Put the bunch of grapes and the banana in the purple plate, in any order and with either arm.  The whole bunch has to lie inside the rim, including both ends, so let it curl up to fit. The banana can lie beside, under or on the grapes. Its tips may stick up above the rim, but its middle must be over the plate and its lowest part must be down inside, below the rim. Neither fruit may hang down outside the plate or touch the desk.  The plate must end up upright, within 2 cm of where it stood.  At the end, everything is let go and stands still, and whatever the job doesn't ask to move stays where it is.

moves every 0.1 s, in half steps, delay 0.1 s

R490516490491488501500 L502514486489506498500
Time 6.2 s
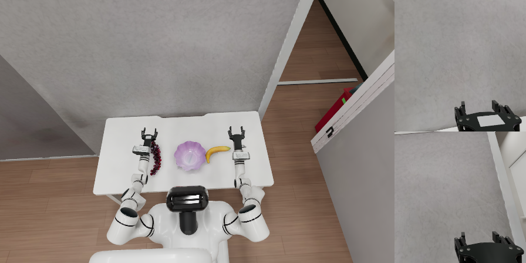C560 R555792429496477597599509506062e563770314 L420809435504502600600509496062e418769315

R478532479482474503500 L506530474476512497500
R487538470477472502500 L491538462472510498500
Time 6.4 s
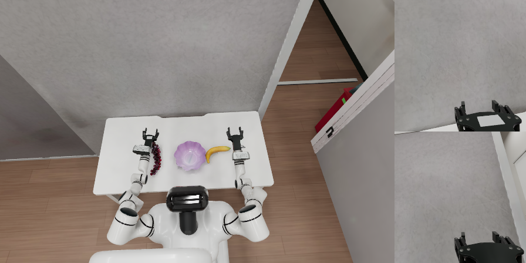C560 R552794428489481598599510513062e567770312 L422811434508507599599507492062e414770311

R489538471477472499500 L488538462473508499500
R484538470477472499500 L496536463470506499500
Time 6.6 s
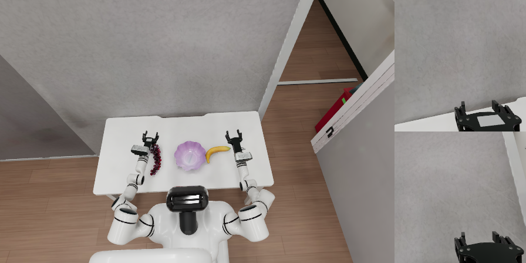C560 R550799425478489597597513523062e575768309 L422815430512518598599506487062e408771305

R483542473476474497500 L496536463468502500500
R478544469473476497500 L501536463471500501500
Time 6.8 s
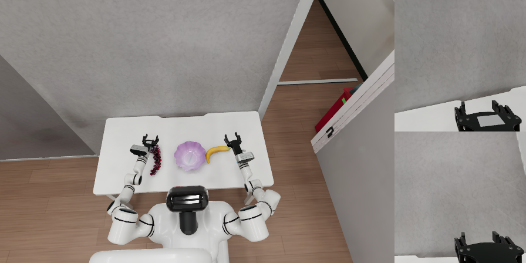C560 R548802422471496596594514529062e580766308 L422818428513526596599504485062e405770302

R478546469472478495500 L504542461470498499500
R475548464472480495500 L510544462470496499500
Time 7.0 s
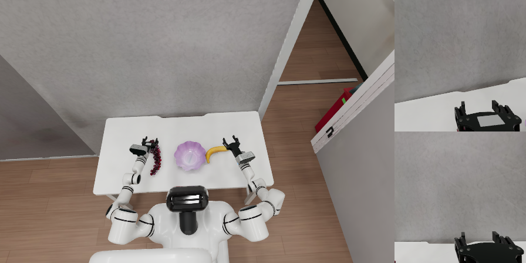C560 R544809418460508591591518538062e585762308 L421822423512538592599503485062e404772298

R473548465471482493500 L515540463470494499500
R481526479482488495500 L516528474482498498500
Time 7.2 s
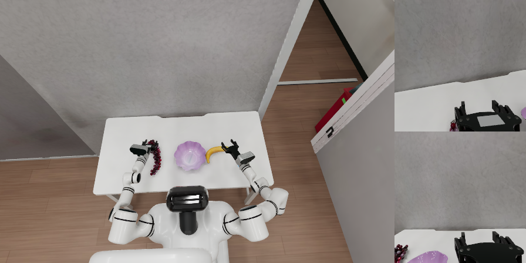C560 R541815414454519587588521542062e589759309 L420826420510548587599503487062e407774296

R480524482483492497500 L518524477483496497500
R472544471473490497500 L505528472477490499500
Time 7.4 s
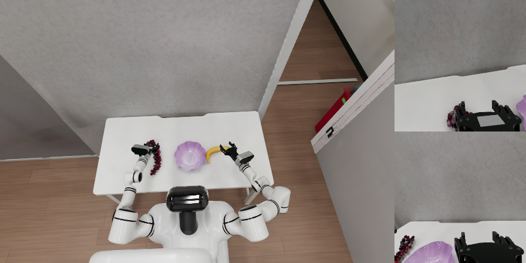C560 R539818412452525584587523543062e591756310 L422829418509553584599501489062e411775295

R476534476481492497500 L517522479482494498500
R478530479482496495500 L519520482484494499500
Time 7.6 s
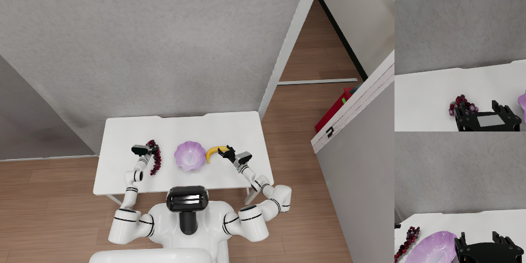C560 R537823408449533579586526544062e592754310 L421832415506560580600501492062e414776295

R469544470472500495500 L510522479481488501500e512500514
R472534473478498496500 L515518483484490499500e500496514
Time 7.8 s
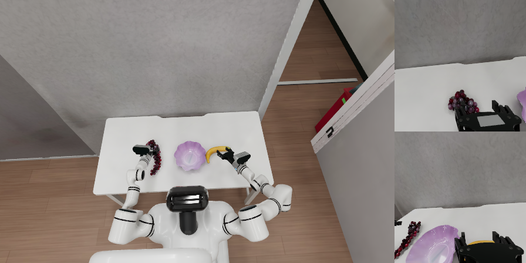C560 R534827406450541576586528542062e593753311 L422834412503565576600500496062e416777296

R472534473477502499500 L505514487486492500500
R473546468472508498500 L498520480481486501500
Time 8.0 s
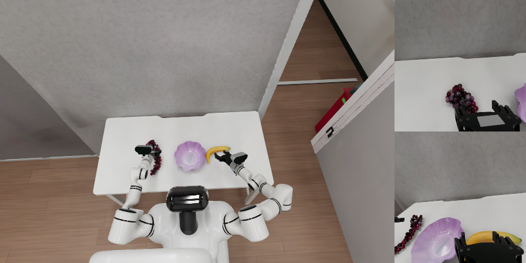C560 R532831403450548573587530539062e593753311 L423836410501569572600499500062e417776298

R469536470478506500500 L509516484486490500500
R473538468478508503500 L516514489489490498500e493492522
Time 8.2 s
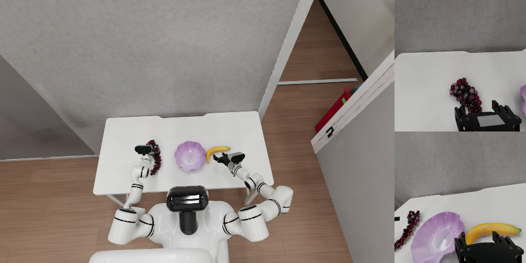C560 R529835400453554569588533534062e592755309 L422838408497573568600500505062e418776299

R476536473480512502500 L507516485486486498500e486488525
R472538466480510502500 L491512487488490504500
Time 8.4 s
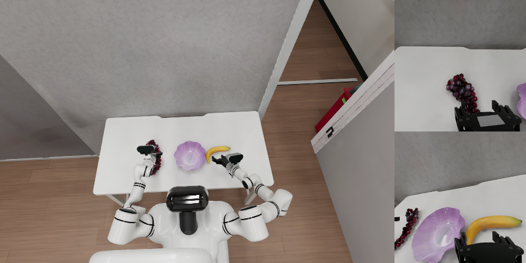C560 R528838399455559567589534529062e589759305 L425840407495577564599498510062e418776301

R475528471483508504500 L495506493492494503500
R480518482488508504500 L499506496493494500500
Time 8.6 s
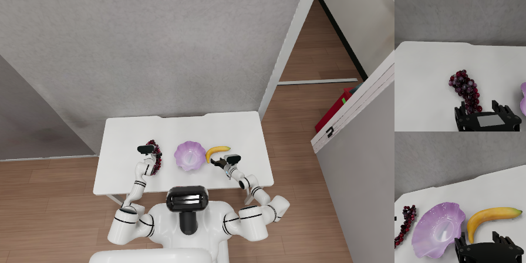C560 R526841396457563565590536525062e586764302 L424841406493579561599499513062e417775303

R484516487491508504500 L498506494494492499500e484488519
R483518483491506504500 L500506493494494499500e479486519
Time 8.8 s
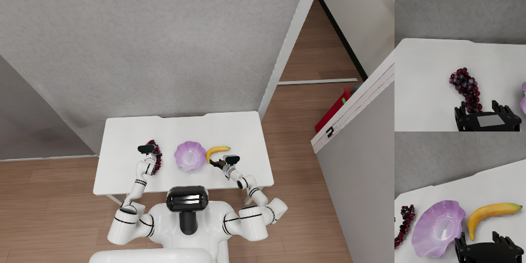C560 R525843395459565564591538520062e583767299 L425842405492580559599499516062e417774305

R489514488492506503500 L492504496494496502500
R489510491494506502500 L493504497494496502500
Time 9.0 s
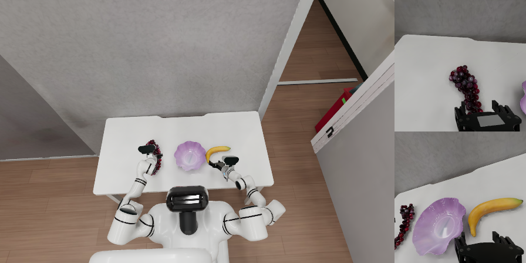C560 R524845393460567562591539517062e581769298 L425843404491582557598499518062e415773306

R489510491494504502500 L500504497496496501500
R488510489492504503500 L502504496497494500500e481484518
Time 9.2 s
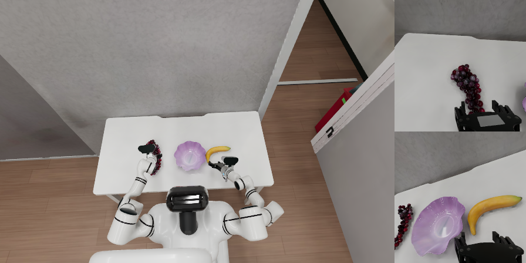C560 R523846392461568562591539514062e579770297 L424843403489583555598500519062e415772308

R493510493493506500500 L502506496497496500500e473480521
R492506496 L487498502
